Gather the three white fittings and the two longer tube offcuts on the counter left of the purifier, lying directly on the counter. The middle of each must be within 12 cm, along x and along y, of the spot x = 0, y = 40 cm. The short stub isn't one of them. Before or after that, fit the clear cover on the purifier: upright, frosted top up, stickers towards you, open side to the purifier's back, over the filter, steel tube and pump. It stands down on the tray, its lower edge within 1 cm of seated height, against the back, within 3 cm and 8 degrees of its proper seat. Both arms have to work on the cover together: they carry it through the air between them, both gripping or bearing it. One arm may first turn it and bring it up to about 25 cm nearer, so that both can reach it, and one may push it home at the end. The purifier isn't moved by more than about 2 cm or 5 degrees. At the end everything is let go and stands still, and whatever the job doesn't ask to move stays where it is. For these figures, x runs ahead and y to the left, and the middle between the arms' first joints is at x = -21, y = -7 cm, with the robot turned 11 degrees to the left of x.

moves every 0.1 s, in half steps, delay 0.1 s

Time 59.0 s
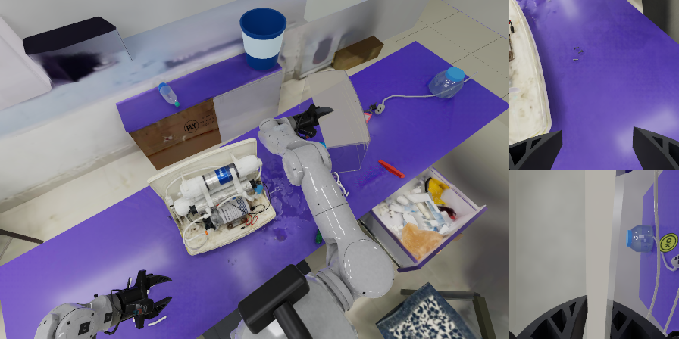C563 R577693414593493536507600501007e535651328 L434714253554579529502533406058e419643160

R500500500501500498494
R500500500500500500494
hold
hold
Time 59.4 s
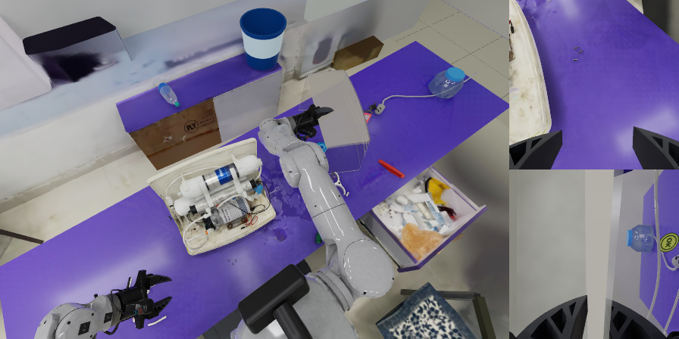C563 R577693414593493536508600501007e534652328 L434714253554579529502533406058e419643160

hold
hold
hold
hold
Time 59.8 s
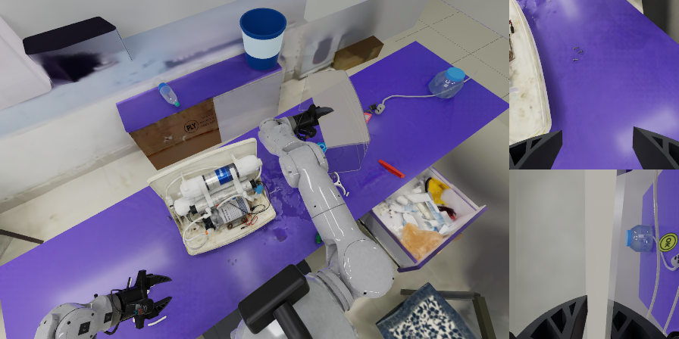C563 R577693414593493536507600501007e533651328 L434714253554579529502533406058e419643160

R500486500500500496494
R500472500
R501442503502500490494
R500416504504500486494e475466487
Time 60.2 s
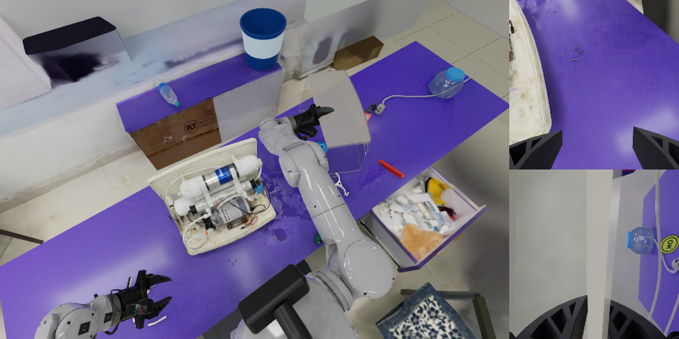C563 R578691414593492535509600499007e533650327 L434714253554579529502533406058e419643160

R498424504504498486494e470472484
R493438506503498488494
R496464505503498493494
R498480504
